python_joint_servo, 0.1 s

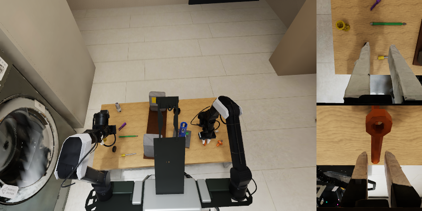R joints 14 118 -62 23 -3 12, 260 -255 311, -28 0 -96, 4 -100 -1, 21. L joints -3 56 -29 2 4 -3, 270 327 547, 58 1 -81, 3 -100 0, 25. Camera -189 39 1439, 56 1 -83, -3 -100 -3
right.servo_j([0.243, 2.059, -1.081, 0.406, -0.056, 0.209])
right.gripper.move(0.021)
left.servo_j([-0.059, 0.969, -0.509, 0.034, 0.062, -0.049])
left.gripper.move(0.025)

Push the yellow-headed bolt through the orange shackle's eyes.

right.servo_j([0.240, 2.021, -1.096, 0.453, -0.041, 0.175])
right.gripper.move(0.022)
left.gripper.move(0.024)
